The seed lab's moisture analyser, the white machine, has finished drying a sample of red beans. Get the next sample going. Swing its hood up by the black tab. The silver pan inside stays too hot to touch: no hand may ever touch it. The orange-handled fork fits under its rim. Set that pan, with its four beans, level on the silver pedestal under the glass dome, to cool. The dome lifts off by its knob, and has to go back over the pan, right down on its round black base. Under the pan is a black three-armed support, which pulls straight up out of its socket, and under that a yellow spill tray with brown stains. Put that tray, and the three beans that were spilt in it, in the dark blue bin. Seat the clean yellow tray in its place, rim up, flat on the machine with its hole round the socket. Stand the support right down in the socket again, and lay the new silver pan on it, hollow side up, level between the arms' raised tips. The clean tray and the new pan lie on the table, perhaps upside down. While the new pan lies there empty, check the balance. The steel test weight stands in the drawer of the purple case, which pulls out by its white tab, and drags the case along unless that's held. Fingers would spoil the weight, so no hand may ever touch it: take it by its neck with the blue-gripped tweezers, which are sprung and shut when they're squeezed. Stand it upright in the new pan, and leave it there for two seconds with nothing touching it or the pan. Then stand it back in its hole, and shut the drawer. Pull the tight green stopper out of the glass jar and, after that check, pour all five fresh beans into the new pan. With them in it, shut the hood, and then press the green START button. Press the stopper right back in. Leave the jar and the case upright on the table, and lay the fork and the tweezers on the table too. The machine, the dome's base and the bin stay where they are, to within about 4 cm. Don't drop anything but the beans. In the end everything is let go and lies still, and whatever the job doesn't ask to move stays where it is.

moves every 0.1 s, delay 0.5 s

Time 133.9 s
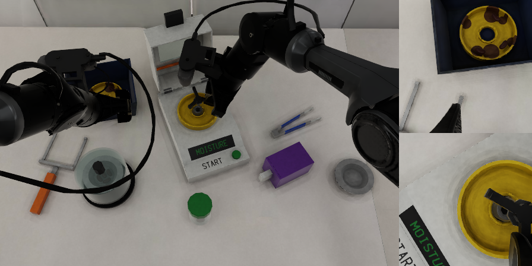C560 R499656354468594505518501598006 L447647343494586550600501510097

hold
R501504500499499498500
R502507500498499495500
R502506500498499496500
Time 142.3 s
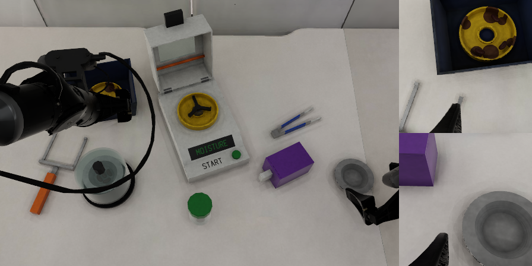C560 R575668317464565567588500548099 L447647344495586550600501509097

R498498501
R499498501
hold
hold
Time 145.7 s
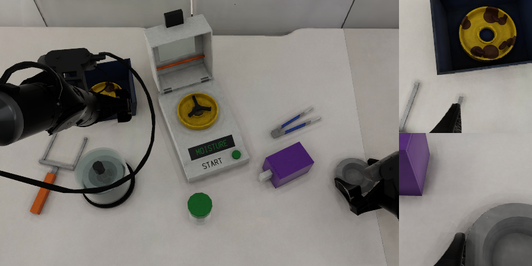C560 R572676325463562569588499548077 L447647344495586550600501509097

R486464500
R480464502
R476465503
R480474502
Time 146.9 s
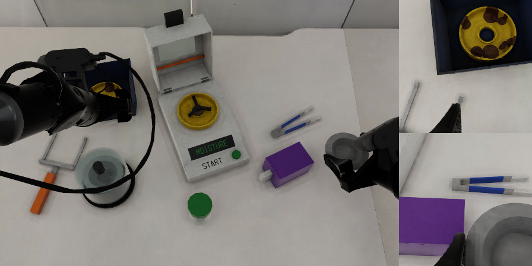C560 R558653328461563567587500550077 L447647344495586550600501509097

R464485518
R463486519
R462488519
R462491518
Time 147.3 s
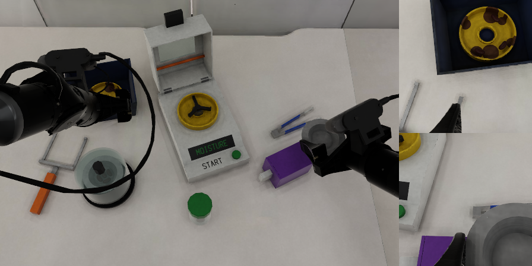C560 R548648333462563568587500549077 L447647344495586550600501509097

R461493517500502500500
R461493517
R464494517
R464495517
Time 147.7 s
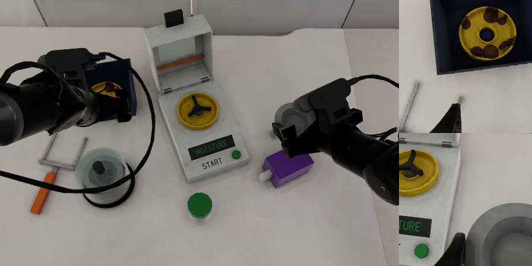C560 R535643339463563569588501547077 L447647344495586550600501509097

R462497517
R463498516
R462502516
R461505516500501500500
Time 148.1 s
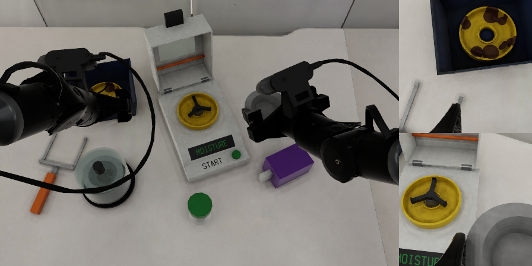C560 R522641344464563569589501546077 L447647344495586550600501509097

R470505512
R475510512
R479513513
R481513512
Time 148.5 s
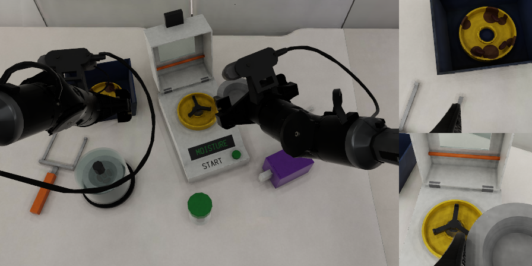C560 R509640350464563569589501545077 L447647344495586550600501509097

R485513510
R489511509
R492510508
R493507507
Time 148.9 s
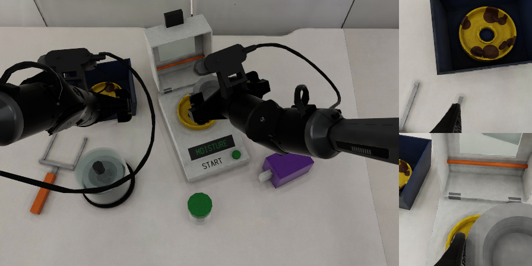C560 R499644353464564568589502545077 L447647344495586550600501509097

R494502506
R496501505
R497502505503501500500
R498504505
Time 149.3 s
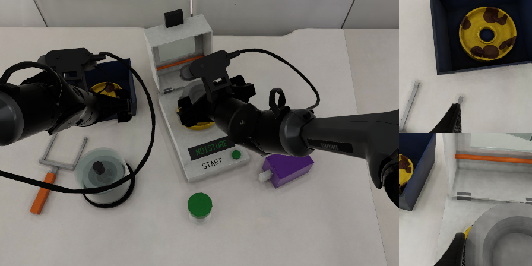C560 R494650355465564568589501545077 L447647344495586550600501509097

R498505504
R498504504
R498501504
R499498504
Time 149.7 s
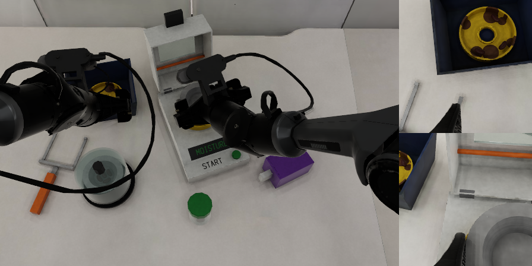C560 R493653356465564568589501545077 L447647344495586550600501509097

R499497504
R499496504
R499496504
R499496503
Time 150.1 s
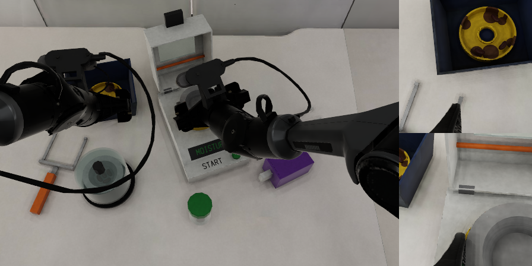C560 R493656356465564568590501545077 L447647344495586550600501509097

R499497503
R499498502
hold
hold
hold
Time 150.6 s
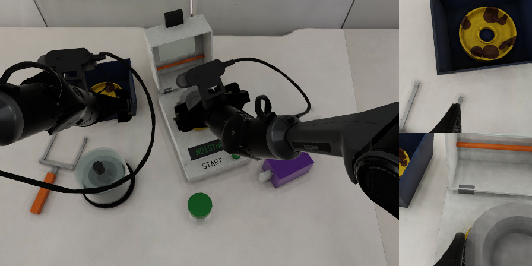C560 R493655356465564569590501544077 L447647344495586550600501509097

hold
R499503500
R499506501501499501500
R499505501
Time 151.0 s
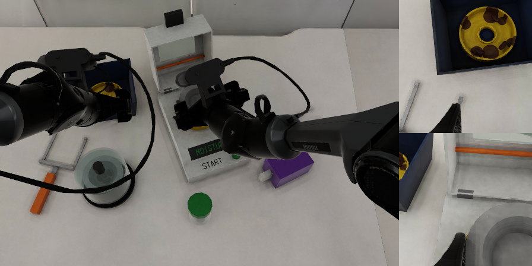C560 R493655357465563570590500544077 L447647344495586550600501509097

R500503501
R502502500
R503502500
R504502500
R503502500
R503502500
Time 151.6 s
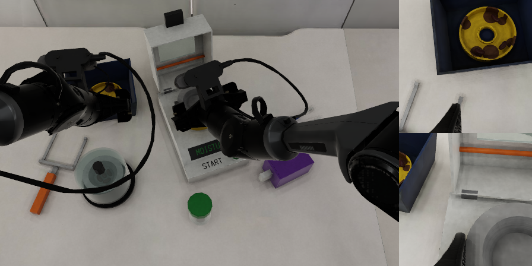C560 R492656357464561570589501545077 L447647344495586550600501509097

R502504500
R502506500
R501507500
R501507500
R500504500
R501502500
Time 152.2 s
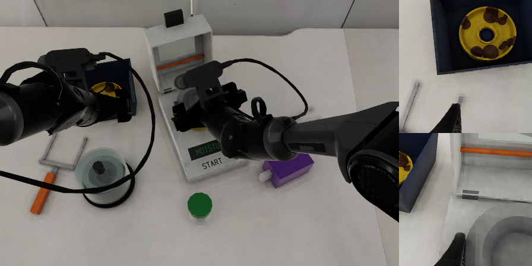C560 R492656357464561570589501546077 L447647344495586550600501509097

hold
hold
hold
hold
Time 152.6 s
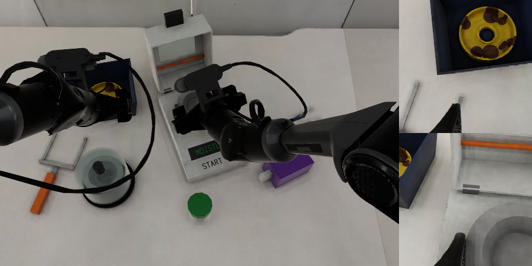C560 R492658357464562570589501546077 L447647344495586550600501509097

R500500500500500500518
R500500500500500500518
R500500500500500500511
hold
hold
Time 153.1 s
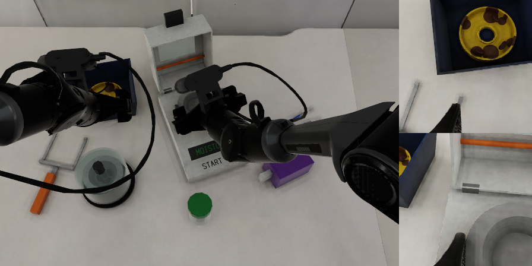C560 R492658357464562570589501546077 L447647344495586550600501509097

hold
hold
R500489499496502506500
R501477499492504511500
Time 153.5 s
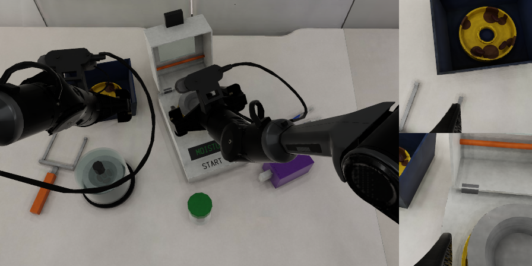C560 R492658357464562570589500546095 L447647344495586550600501509097

R504474497490505513500
R505477495490504511500
R511488491487505510500
R517497488483505509500
R521502485480507509500
R523504484479508509500
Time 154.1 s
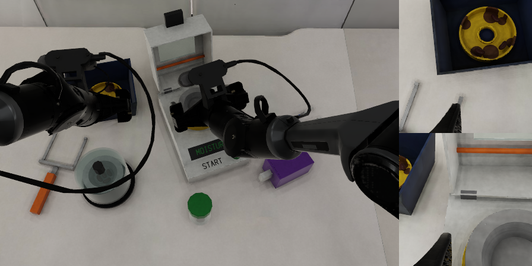C560 R493653357461562568590510542095 L447647344495586550600501509097

R523504483479509508500
R523504483478510509500
R523504483478511509495
R523503482478511509495
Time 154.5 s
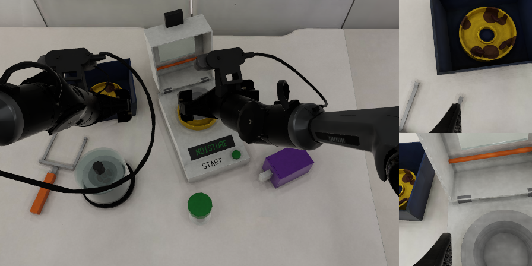C560 R498651355459567562591527531095 L447647344495586550600501509097

R523503482478512508500
R523503482479511507500
R522503482479511506500 L515502496500506500495
R521503482480511506500 L529504493499512501495
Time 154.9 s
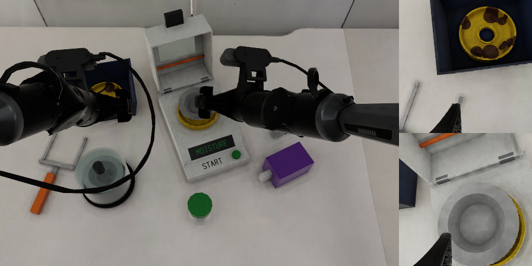C560 R505652351459575552591538516094 L447647344495586550600501509097

R514501486485507504500 L528504493499512501500
R512500487486507504500 L532506492498514501491
R513500487486508503500 L536508491497515501495
R512499489487507503500 L536509491497515501500
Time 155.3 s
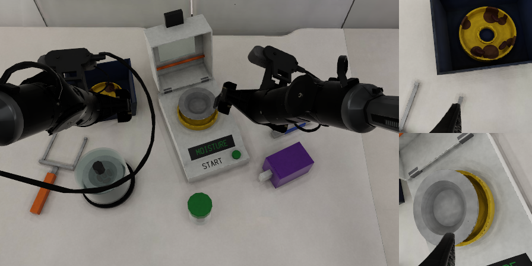C560 R513653347459582540588548492091 L447647344495586550600500509096

R513498490487508503495 L539509490498516502490
R514498490486509504495 L541509490498517502495
R512497491487508504500 L537508491498515502495
R512497490487508503500 L538508490498516501490
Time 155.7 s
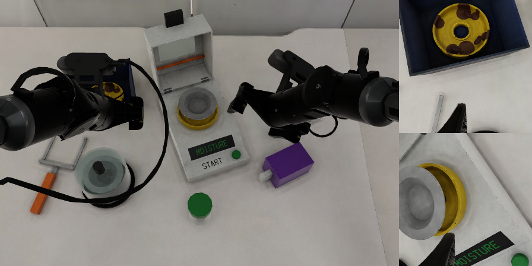C560 R520655342460587529583548471091 L457648341502587549600502494087

R513497489486509503500 L540509489497517502495
R512498490487508503500 L536508490498515502495
R512498489486508503500 L538508490498516502490
R513499489485509502500 L539509488497516502490
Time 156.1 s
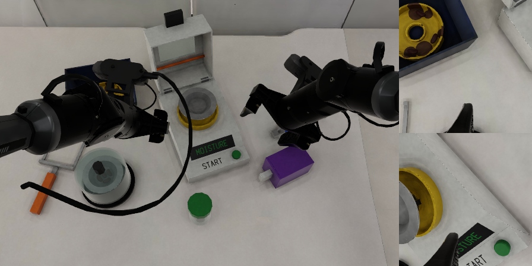C560 R525656340460589522578546457086 L468650338508588547598503479080

R511499489486508502500 L535509489497515502495
R512501488485508502500 L535510487497516503492
R513502487484508502500 L537511487497517503495
R512502489486508502500 L534510487497515503500
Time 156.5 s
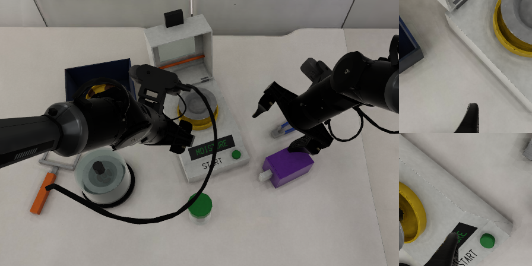C560 R530656338460590514571541443086 L480652335515589543592503462070

R512502488485508501495 L536510487497516503490
R513502488484509501495 L538510486497516503495
R511502488485508501500 L534510487497515503495
R510504488485507501500 L535510486497516503490
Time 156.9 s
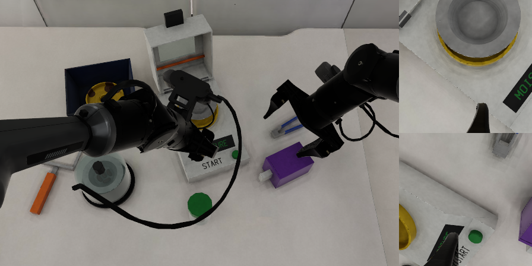C560 R535656335459591506564534430086 L492654332521590538584503446059

R509505489484507502500 L537510486496517503495
R508505490486506502500 L533510487497515503495
R504507492486505501500 L531510486497515503490
R501508493488503501500 L528510487497513503490
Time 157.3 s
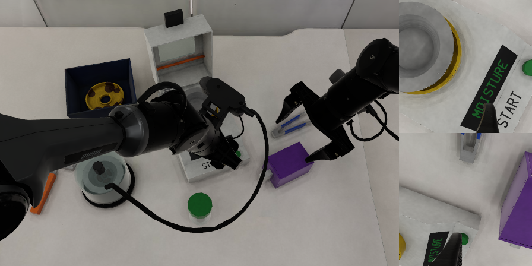C560 R539657333458591498555523420082 L504656329526591532574503433051

R499508494489502501500 L526509488497512503495
R499505494491501501500 L520508490498510502500
R498502495493500501500 L515509491498508502500
R498500495495499501500 L513510492498507502500
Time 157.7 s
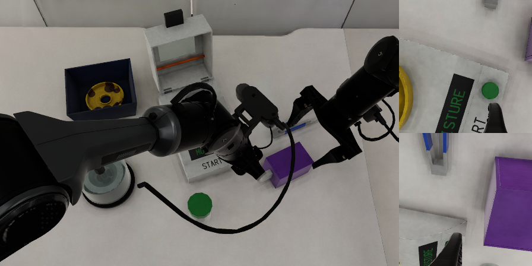C560 R543659331457590489547512413082 L516658326529592525561503421041

R498499495497499501500 L511510492498505502500
R498498495497499501500 L509509492498505502500
R498498495497499501500 L506510494498503501500
R498498495497499501500 L503511495
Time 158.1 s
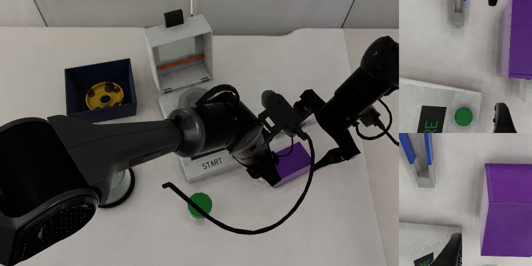C560 R544662330457589483544504411082 L524660323530593520551502414035

R498498496 L502512496
R499499498 L502512497
L502509497
L502506497
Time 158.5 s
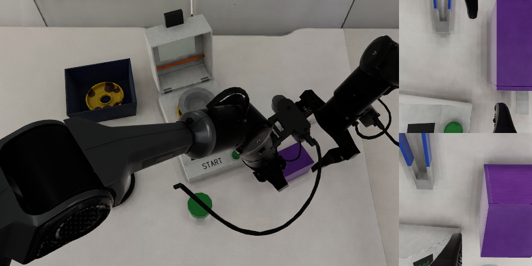C560 R543662330457588482544503410082 L527662322531594518546502411035

L502505497
L502505497
L501505497
L501504497
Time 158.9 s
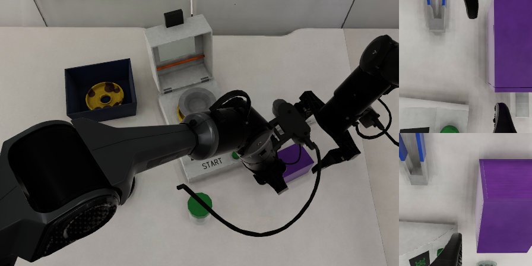C560 R543661329456588480545502411082 L527664322530594517546501411035

L501503497
L501503497
L500502498
L500502499
hold
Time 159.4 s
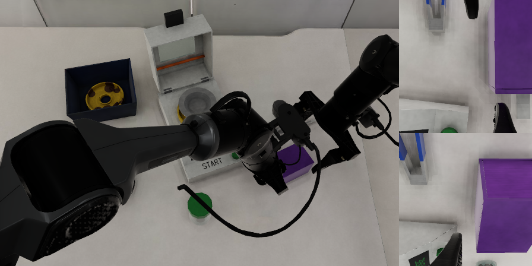C560 R543661329456588479545502411082 L528665322530594517546501411035

hold
hold
hold
R500508500 L500507499
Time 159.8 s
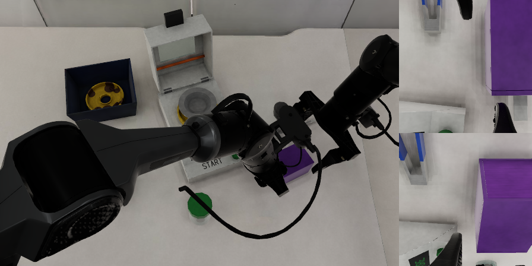C560 R543661329456588479545502411082 L528666321530594516545501411035

R500515500 L500514499
R500521501501500500495 L499519499500501501500
R500524502501500500495 L499521499
R500523501501500500493 L500520499
R500522501502500500495 L500518499
R500514501502501500490 L501511499501500500495
R500508501502501500491 L500505500501500500495
R500504501501500501495 L500501500500500500490
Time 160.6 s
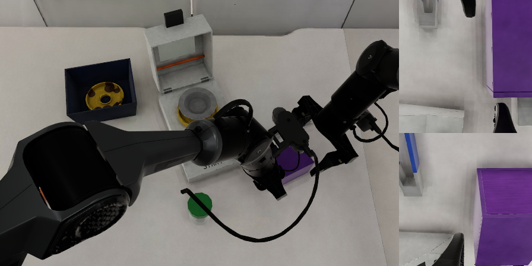C560 R543667329457588478545500411077 L528671321530594516545501411035

R500502501 L500500501500500500491
R500502501 L499500501500500501495
hold
hold
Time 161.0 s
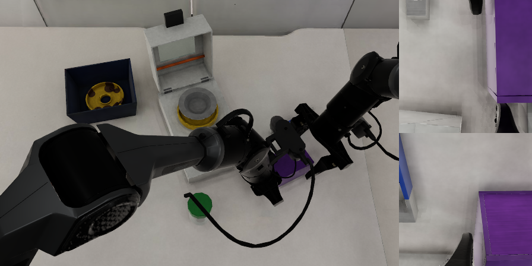C560 R544671329457588478545500411065 L528676320530594516544501410031

hold
hold
hold
hold
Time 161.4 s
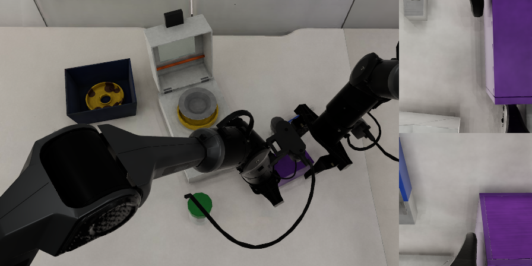C560 R543672329457587478546500411064 L528676320530594516544501410023

hold
R500500500500500500495 L500500501500500500495
R500500500500500500495 L500500501500500500495
R500500500500500500490 L500500500500500500490
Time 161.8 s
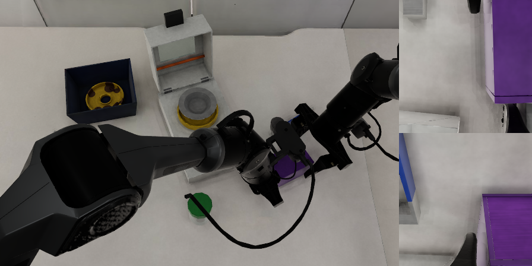C560 R543672329456587479545501411064 L528676320529594516544501410023

R500500500500500500490 L500500500500500500491
R500500500500500500490 L500500500500500500493
R500500500500500500490 L500500500500500500494
R500500500500500500495 L500500500500500500495
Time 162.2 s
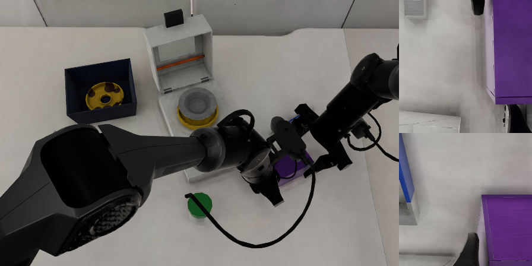C560 R543672329456587479545501411061 L528676320529594516545501410020

R500500500500500500495 L500500500501500500495
R500500500500500500495 L492500496501500500505
R500500500500500500505 L485500492
L478501489
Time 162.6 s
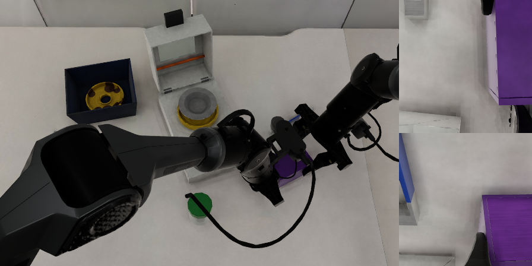C560 R543672329456587479545501411052 L528676320529594516545501411012

L475501487
L481500491
L482500492
L482500492
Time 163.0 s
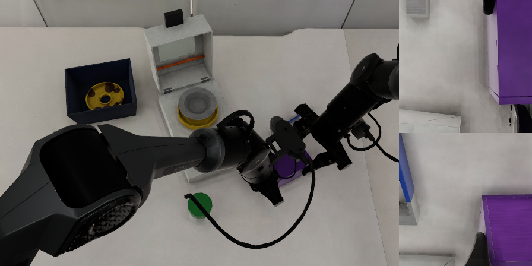C560 R543672329456587479545501411052 L527676320530594517546501411012

L482501491
L485501492
L486500493
L486500493
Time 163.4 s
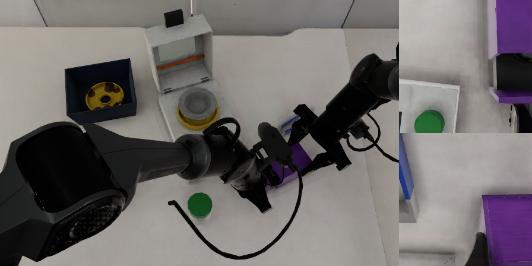C560 R543672329456587479546501411052 L522676317530594517546502411012

L486500493
L486500493
L487500493
L490500494
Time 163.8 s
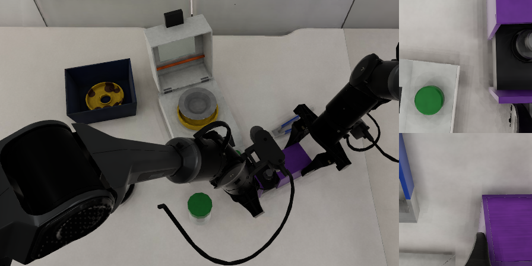C560 R543672329456587479546501411052 L518676315530594517546502411012

L492500496
L494500497
L494500497
L494500497
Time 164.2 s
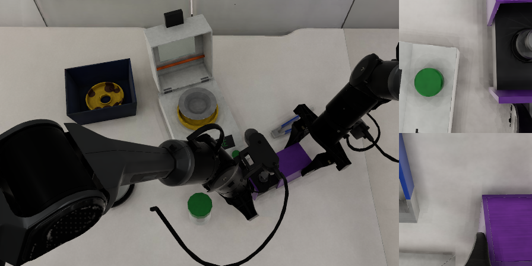C560 R543672329456587479545501411052 L516676314530594517546502411012

L494500497
L495500497
L496500498
L497500498
L498501499
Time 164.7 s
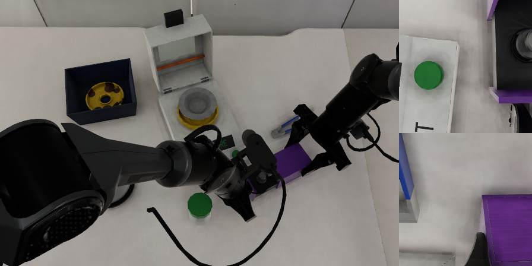C560 R543672329456587479545501411052 L515676314530594517546502411012

L498501499
L498501499499501501521
L498501499499501501521
L500500500500500500512
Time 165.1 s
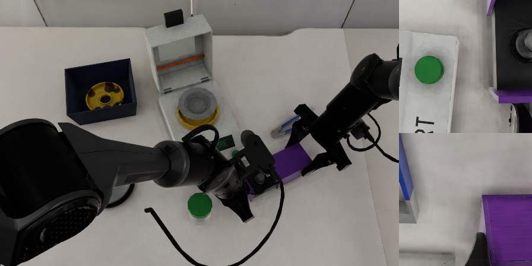C560 R543672329456587479545501411052 L514675313530594517545502411012

R496500499 L504498503500498498500
R496500499 L505498503500498498500
R497500499 L504498503501498498500
R497500499500500500529 L504486503
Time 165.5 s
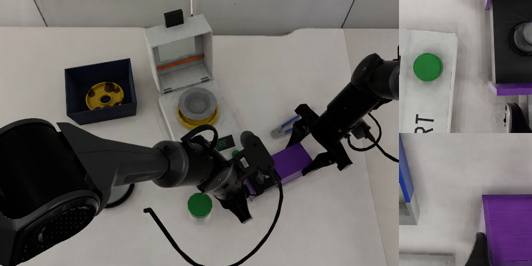C560 R544672329456587479544501410052 L512676312528595515542502409031

R498500499500500500529 L504473503
R498500498500500500517 L499470503
R498499498 L494473504500498500500
R498486497 L483481507500495501500
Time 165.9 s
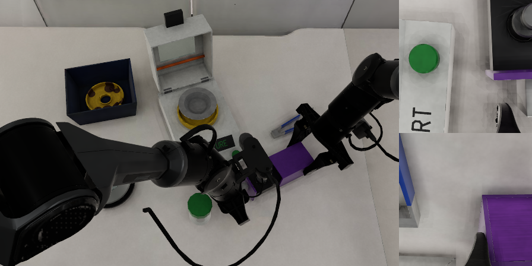C560 R544672329456587479544501410052 L512676312528595515543502410031

R498472497 L473486511499492501500
R500467498500500498500 L463490514499490502500
R500468500501499497500 L458492514499489502500
R501472502501499495500 L458492514499489502500
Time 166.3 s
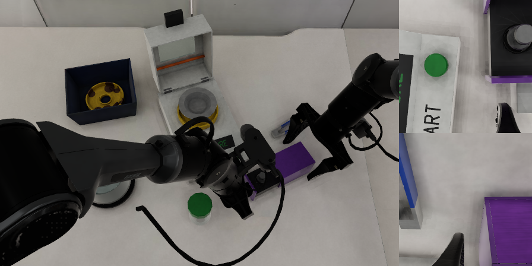C560 R544672330456588480544502410079 L513668313530594516545501411031

R501478506503500493500 L458492514499489501500
R502483509504500490500 L458491515499489501500
R503487512505500489500 L458492514499489502500
R504491517506500488495 L459492513499489501500
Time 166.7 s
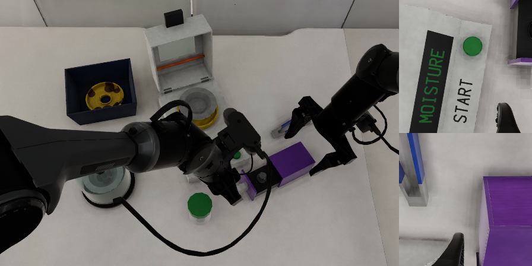C560 R544665330457589481544502410079 L506663317529594520553501415031

R504493520507501487495 L459492513499489501500
R504495523508501486490 L459492513499489501500
R505498524508501486490 L460491512498489501500
R505501524508501486490 L460491512498489501500
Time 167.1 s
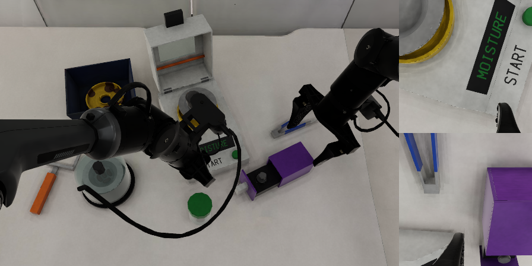C560 R544659333467593485545501411079 L490658325526594524566502425031

R505502524508501486490 L460492512498489501500
R505503524508501485490 L460492512498489501500
R504504524508501485490 L460492512498489501500
R504504522508501486493 L462493511498490501500
